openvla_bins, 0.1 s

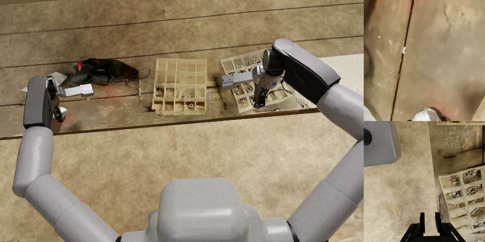R 266 -67 1040, 1 40 91, 5 -91 40, 17. L -506 -34 1193, -22 28 93, 35 92 -20, 51. Camera 1101, -2 -40 -92

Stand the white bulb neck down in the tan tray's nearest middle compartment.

128 128 128 128 128 128 61 142 123 119 138 134 118 37
